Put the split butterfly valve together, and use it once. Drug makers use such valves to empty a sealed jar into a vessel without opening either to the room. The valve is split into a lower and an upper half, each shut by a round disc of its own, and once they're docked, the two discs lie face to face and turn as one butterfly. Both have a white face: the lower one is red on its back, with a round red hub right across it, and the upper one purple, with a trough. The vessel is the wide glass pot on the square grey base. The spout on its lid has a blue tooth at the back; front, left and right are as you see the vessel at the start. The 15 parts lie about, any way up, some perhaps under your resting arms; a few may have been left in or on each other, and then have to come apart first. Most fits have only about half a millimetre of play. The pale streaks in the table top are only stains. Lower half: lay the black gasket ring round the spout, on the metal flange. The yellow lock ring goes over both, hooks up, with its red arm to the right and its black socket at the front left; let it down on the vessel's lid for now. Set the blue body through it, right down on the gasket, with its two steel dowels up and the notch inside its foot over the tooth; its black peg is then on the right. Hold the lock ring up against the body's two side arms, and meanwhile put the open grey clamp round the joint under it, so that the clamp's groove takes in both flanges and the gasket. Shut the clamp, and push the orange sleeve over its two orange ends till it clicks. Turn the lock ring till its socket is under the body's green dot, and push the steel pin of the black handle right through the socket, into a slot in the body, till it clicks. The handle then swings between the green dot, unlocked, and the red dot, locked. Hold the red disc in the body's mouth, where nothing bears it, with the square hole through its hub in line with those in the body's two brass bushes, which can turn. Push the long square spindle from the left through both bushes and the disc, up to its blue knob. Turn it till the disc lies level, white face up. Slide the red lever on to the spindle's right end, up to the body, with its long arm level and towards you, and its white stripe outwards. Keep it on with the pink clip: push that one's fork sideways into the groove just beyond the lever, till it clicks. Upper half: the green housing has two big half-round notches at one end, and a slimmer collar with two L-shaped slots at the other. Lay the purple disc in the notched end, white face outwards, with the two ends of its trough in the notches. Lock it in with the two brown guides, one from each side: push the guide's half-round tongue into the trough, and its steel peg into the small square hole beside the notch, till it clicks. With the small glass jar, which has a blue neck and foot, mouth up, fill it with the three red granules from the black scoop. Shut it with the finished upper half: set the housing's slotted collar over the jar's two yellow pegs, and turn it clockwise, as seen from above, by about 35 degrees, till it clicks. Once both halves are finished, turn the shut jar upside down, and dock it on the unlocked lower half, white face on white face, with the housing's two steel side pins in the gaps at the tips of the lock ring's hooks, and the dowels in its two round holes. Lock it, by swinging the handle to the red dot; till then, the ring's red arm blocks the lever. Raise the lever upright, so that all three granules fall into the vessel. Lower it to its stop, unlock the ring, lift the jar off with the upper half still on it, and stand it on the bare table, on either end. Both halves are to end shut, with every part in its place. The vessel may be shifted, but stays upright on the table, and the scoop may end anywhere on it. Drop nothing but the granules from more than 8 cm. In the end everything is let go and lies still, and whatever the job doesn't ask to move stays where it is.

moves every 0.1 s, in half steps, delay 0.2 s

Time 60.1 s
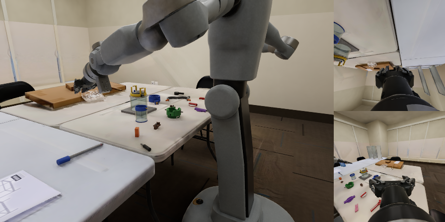C517 R578512654404528502503503600102e670503567 L403547482440551562428500431030e507484368

R494492501504498501460 L504492509
R487482502508496502460 L511486518
R483476503509496504460e512472512 L515482525
R483476503509496504473e516464513 L515482525
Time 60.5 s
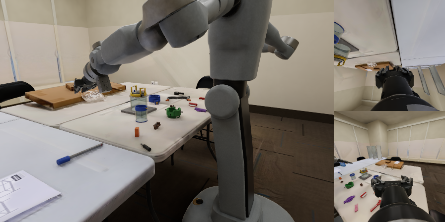C517 R577512654404528502503502600082e670502567 L403547483440551562428500430030e506484368

R487486502508494500485 L515484525
R485482501508494502493 L515484525
R485478501508496502500 L515482525
R487482502508496502500e510472510 L512484521
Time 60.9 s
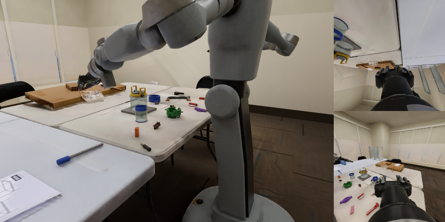C517 R574507655403526501500495600047e671498570 L406544487440551562428500430030e506484368

R485480501509496504500e512466511 L514490523
R486488499508496502500 L515494525
R486486499508496502500 L517494528
R484480499510496502500 L517492528
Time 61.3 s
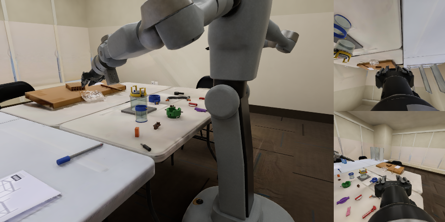C517 R572503655403524500497490599046e672494572 L408541491440551562428499430030e504485369

R482478499510496502500e504478511 L517494528
R482478500509496504500e506474511 L517494528
R484484499508494502500 L517494528
R488488500506496501500 L514494523
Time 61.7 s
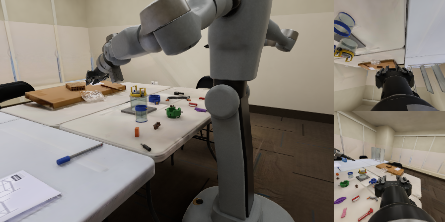C517 R569499655402522499495483598046e672492574 L411541497440551562428500430030e503488371

R486488497508496502500 L513494525
R485484495509496504500 L515496525
R481482494509496504500e503484505 L517496528
R481484494509496504500e505480505 L517496528500502500500
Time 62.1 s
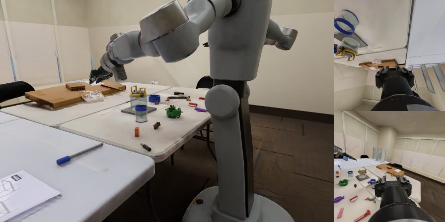C517 R566497655402521497492478597046e672490575 L414540501440551562428500430030e503492373

R481488492508496502500 L517494528
R483486493508496502500 L517494528498502500500
R481484492510496502500 L517496528
R483484495509496504500 L513494525
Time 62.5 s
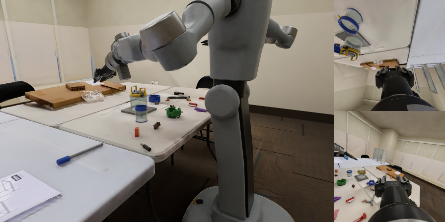C517 R563494653402518495490472596046e672488577 L417540506440551562428499431030e502497376

R483486493509496504500 L515498525500502498500e484502511
R481488492507496503500e503486505 L515498525498504498500e479498512
R480488490509496504500e503484505 L515496525
R482492488510496502500 L515498527498502500500
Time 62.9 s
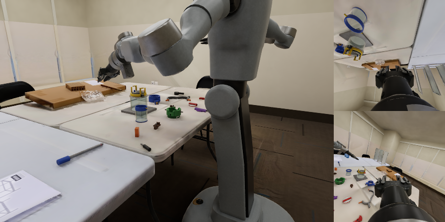C517 R560491652402516494489466593046e672488578 L420540511442553562427500432030e500500379

R482490488510496502500 L517498528498504500500
R480488490509496504500 L515496527498504500500e475496513
R480486490509496504500 L515496525496502497500e473490515
R483490491507498503500 L514496523
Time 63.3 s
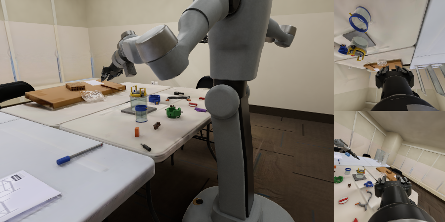C517 R556489650401515493487459590046e672487578 L423540516443554562426499433030e498503382

R482490488507498503500 L515498525498504500500
R482492486507496503500 L515500525e481498515
R481492484509496504500 L513498525498502500500e475492515
R480492486509496504500 L515498525498504500500
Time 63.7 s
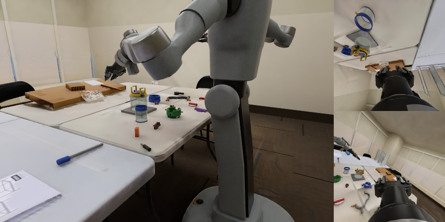C517 R553487648401513492487454588046e671487579 L426540521445556562425498434030e494504386

R481490484509496504500 L517500528498504498500
R480492486509498504500 L517500528496502497500
R479492484509496504500 L515500525e473494521
R484494487507496503500 L512498523498504500500e471478513
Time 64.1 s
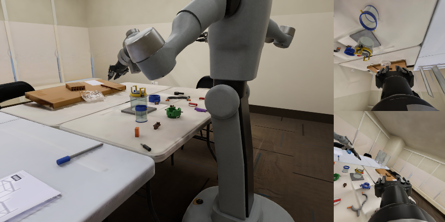C517 R549486646401511490486448584046e671488579 L429540526447558562423498436030e490504389

R484494487507498503500 L510498520
R481494484507498503500 L514502523498502498500
R481494482509496504500 L517504526496502497500e477496522
R481494482509496504500 L513502525496502497500e471486521
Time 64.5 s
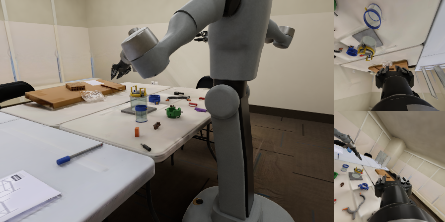C517 R546484643401509489486443581046e671489580 L432540531448559562422498437030e486504393

R481494482509498504500 L511500525
R479494482509496504500 L511502525498504500500
R481494482507496505500 L515504525e477492522
R485496485507498503500 L510500520498502500500e474482519
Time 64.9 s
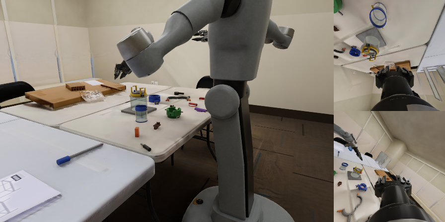C517 R542484640401508488486437577046e670489580 L435540536450561562421498439030e482504398

R483498482507498503500 L512502521496502497500
R483496480509498506500 L512502523
R481498480509496506500 L513504525498502500500
R481498480509496504500e490524498 L513504525496504499500e473482523
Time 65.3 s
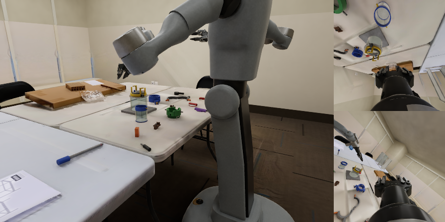C517 R539483637401505487487433573046e670490580 L438541541452563561420497440030e478503403

R481498480507498503500e488528498 L513502525e469472524
R484494478507498505500 L508500524498502500500
R483498480509498506500 L515506525
R485498483507498503500 L510504520498502498500
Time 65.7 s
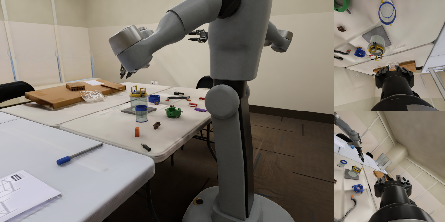C517 R535483633401504485487428568046e668494580 L441541546454564561419497442030e474501408

R485500481507498503500 L512506521496502497500e477478524
R483500480509498506500e487532495 L510504522496502499500e472472527
R484500478509496506500e483540495 L511502525
R484498478507496505500 L513506525496502497500
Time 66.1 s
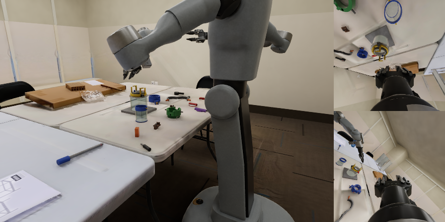C517 R532483630401502484488424563046e668496579 L444543551456566561418497443030e471501413

R482498478509498506500 L515506525e482486529
R482500478509498506500 L511502525498502500500e478478528
R484500477507498505500e483534493 L512504523496504499500
R487500481507498503500e482538490 L510504522
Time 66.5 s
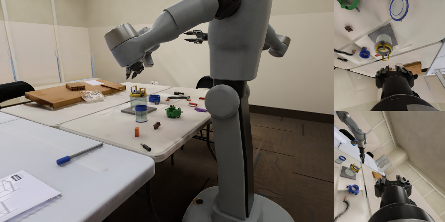C517 R529484626402500483490419558046e665501578 L447544556458568560417497444030e468499419

R485500481507498505500 L508504520
R486500479509498506500 L512508523498502500500e482480527
R484504477507498505500 L513506525496504497500e480472531
R484502477507498505500e478538488 L510504524
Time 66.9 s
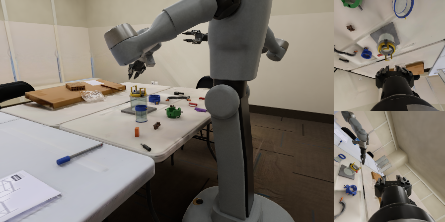C517 R526484623402498482492416553046e662507577 L450545560459569560416497446030e466498425

R484502477509498506500e474544487 L511506525496502499500
R486500477509498506500 L514508523e488484532
R486500477509498506500 L511504525498502498500e486478530
R488502479507498505500e478532488 L508506520498502500500
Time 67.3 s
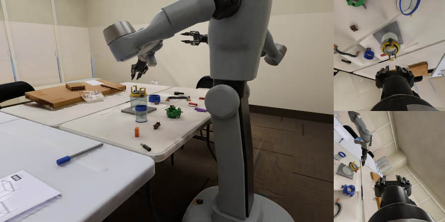C517 R523486619402496480494412548046e659513574 L453546566461571559415497448030e463495431

R488502479507498505500e472538484 L510508520496502499500
R486502479507498505500 L514508523496504497500
R486504477509498506500 L511506525e490478531
R486506477509498506500 L510510522496502497500e488474530
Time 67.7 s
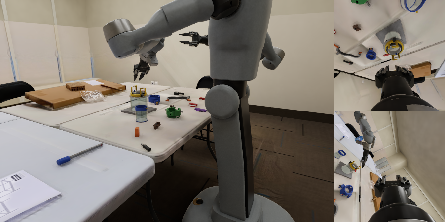C517 R521487615402494479496410543046e655518572 L456547570463572558414497450030e462493437

R489504475507498505500e472536478 L511508525
R489504475507498505500e468538477 L511508525496502499500
R486502477509498508500 L514510523496504499500
R488504479507498505500 L508506520e493480525
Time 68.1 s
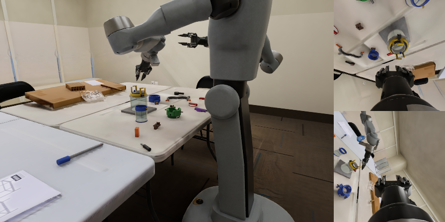C517 R518488611403492478499407537046e651523569 L459549575465574558413497451030e460490443

R490504480507498505500 L508510520498502498500e493476527
R490506480509500506500 L510510522496502497500
R490508478509500508500 L512512523496502497500
R490506476507498507500 L510512522496504499500
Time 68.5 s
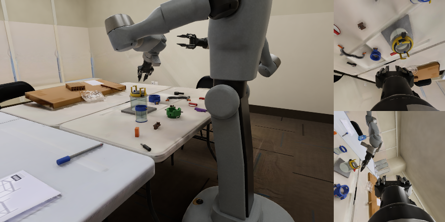C517 R516490607403491476502405531046e647528565 L462551579468576557412497453030e459488448

R488506477507498505500 L510512522e498482530
R488506477509498506500e567436531 L512512523496502497500e496478532
R490506478509498508500 L511510525496504497500
R492526468508494500500 L506510520
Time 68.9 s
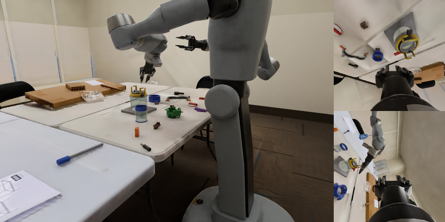C517 R514491604404487476507404526046e646529563 L465553584470577556411497455030e460487454

R492532466506494499500 L507514518496502497500
R493518474507498503500 L511518518494504497500e501482529
R493518474507498503500 L510518520496504497500e500478531
R494512476507498505500e509486506 L506514522496504499500
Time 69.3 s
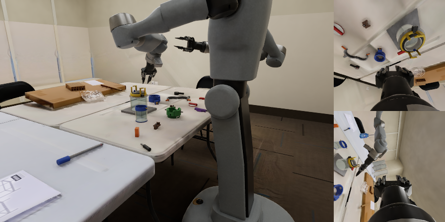C517 R512494599404485474510402520046e660514571 L467556588473579554409498458030e460485460

R494516476507498505500e507488505 L509518518
R492518478507500503500 L510518520496502497500
R492516478507500503500 L510520520494504497500e504484529
R495506483505500505500e504488509 L509518516494504497500e503478527
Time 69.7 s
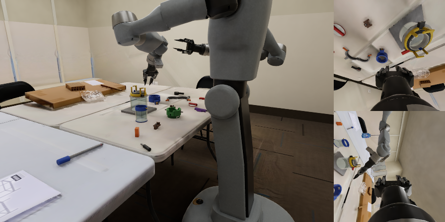C517 R511497595405484473513402514046e661512572 L469559592475581553408498460030e461483466

R497506483505498507500e511476518 L502516513496502499500
R496520479507498503500 L502524511496502497500
R496522481507500503500 L506528511494504497500
R495514485507500505500e504488509 L504530509494506497500e504488521
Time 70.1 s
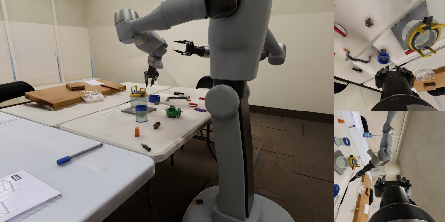C517 R510499591406482471517402509046e661511572 L471563596478583551407498463030e462481471

R497514483507500507500e508476522 L504528509494506497500e504484523
R498524481509500504500 L498526510494504497500
R498524481507500503500 L502526511494504497500
R496512487505500505500e504478523 L500522508
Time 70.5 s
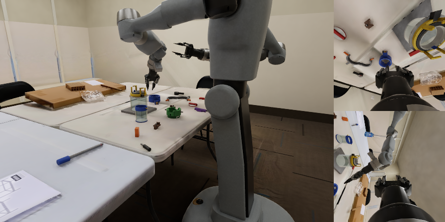C517 R509502588407480470521402502046e662510574 L473569598482586549406499467030e463480475

R498514487505500505500e508466534 L502514502
R500526480509498504500 L502506500e498478510
R500528480507500505500 Le498474510
R499522484507502507500e500484518 L498496502
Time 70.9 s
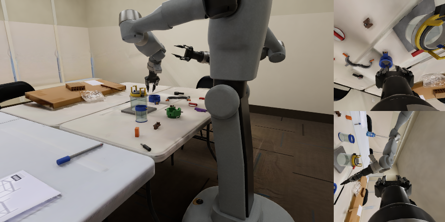C517 R508505584408478469525403497046e662508576 L474572599484587547405500468030e464480477

R501522484509502508500e501474529
R502530478511498504500
R501522486506500501500
R502516492505502505500 Le499484504
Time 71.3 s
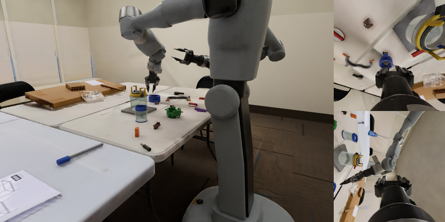C517 R508510580409475467530405490046e662506578 L474572599484587547405499468030e464477479

R504522489509500508500e497500506 Le499482506
R505528487507500505500e497502506
R505528487509500506500
R505524487509502508500
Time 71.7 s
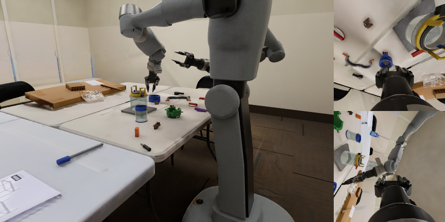C517 R509514578410473466533407485046e661507578 L473572599483587547405499468030e464475479

R504522491507502505500
R504518491505502505500
R505518493505502505500
R505518493505500505500
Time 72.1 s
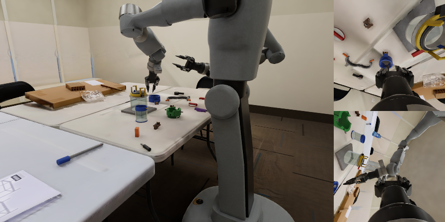C517 R510519575411472465537410479046e660509577 L473572599484587547405499468030e464475479

R505516495505500505500
R503514496504502503500
R503514496504502503500 Le499488504
R505510495 Le499488504
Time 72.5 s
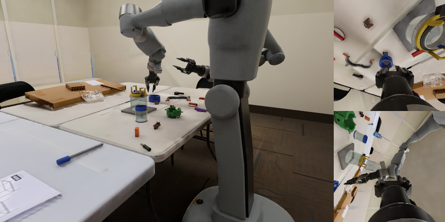C517 R511522573412470464540412475046e660511575 L474572599484587547405499468030e464475479

R505510497504500503500
R503510496
R502510498502502502500
R503508496504502503500
